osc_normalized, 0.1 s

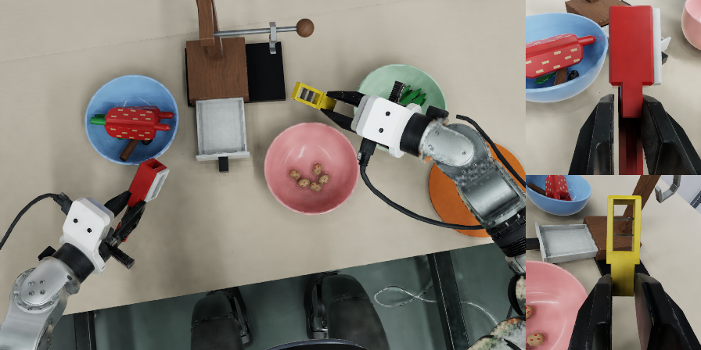R 355 -89 131, 55 74 -39, 84 -46 30, 15. L 272 182 77, 66 -63 -41, -67 -74 6, 15. Camera 146 27 816, 19 -2 -98, -12 -99 0

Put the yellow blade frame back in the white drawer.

[-0.007, 0.047, -0.020, 0.050, 0.122, -0.131, 1.00, 0.028, 0.020, 0.017, -0.052, -0.043, 0.095, 1.00]
